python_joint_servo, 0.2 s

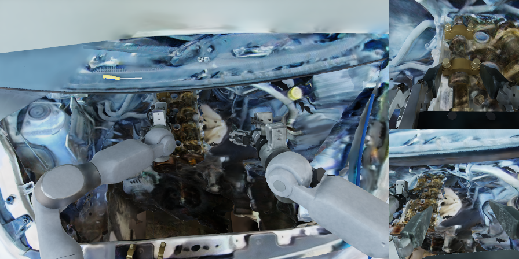R joints -80 -28 65 123 142 -22 43, 546 -219 1116, 81 12 -58, 14 -99 -1, 88. L joints 145 78 -87 -69 -132 -2 -43, 782 49 849, 81 0 -59, 0 -100 0, 54. Camera 49 -42 1960, 50 -2 -87, -7 -100 -1
right.servo_j([-1.388, -0.489, 1.132, 2.154, 2.479, -0.382, 0.752])
right.gripper.move(0.088)
left.servo_j([2.525, 1.358, -1.524, -1.208, -2.301, -0.035, -0.757])
left.gripper.move(0.054)

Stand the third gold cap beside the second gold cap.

left.servo_j([2.524, 1.357, -1.525, -1.208, -2.301, -0.033, -0.758])
left.gripper.move(0.036)
